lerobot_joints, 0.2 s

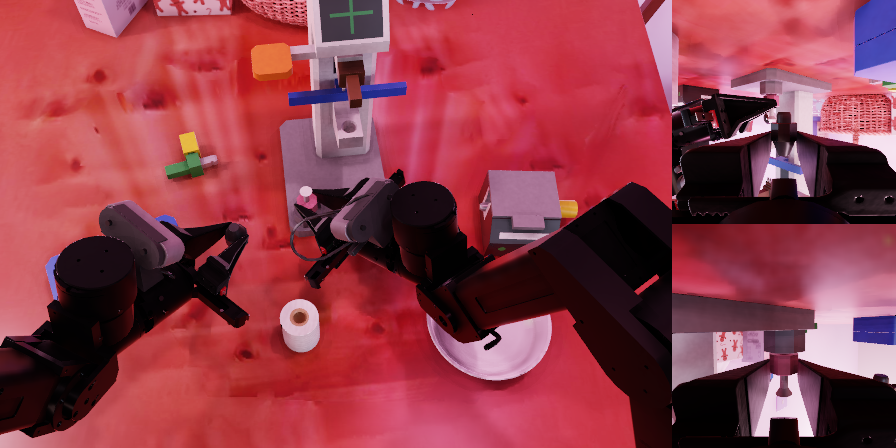R joints 34 124 52 56 -17 -5, 394 39 49, 57 77 -28, -80 60 0, 24. L joints -25 87 19 47 13 4, 327 119 87, 74 -57 -34, 61 79 0, 24. Camera 0 0 711, 48 1 -88, 2 -100 0
{"right_j1.pos": 34.2, "right_j2.pos": 124.3, "right_j3.pos": 51.8, "right_j4.pos": 55.6, "right_j5.pos": -16.8, "right_j6.pos": -5.3, "right_grip.pos": 27, "left_j1.pos": -24.6, "left_j2.pos": 86.9, "left_j3.pos": 19.3, "left_j4.pos": 47.0, "left_j5.pos": 12.6, "left_j6.pos": 4.5, "left_grip.pos": 27}

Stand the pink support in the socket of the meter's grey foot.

{"right_j1.pos": 34.2, "right_j2.pos": 124.8, "right_j3.pos": 51.7, "right_j4.pos": 56.2, "right_j5.pos": -17.2, "right_j6.pos": -5.1, "right_grip.pos": 0, "left_j1.pos": -24.6, "left_j2.pos": 86.9, "left_j3.pos": 19.3, "left_j4.pos": 47.0, "left_j5.pos": 12.6, "left_j6.pos": 4.5, "left_grip.pos": 0}
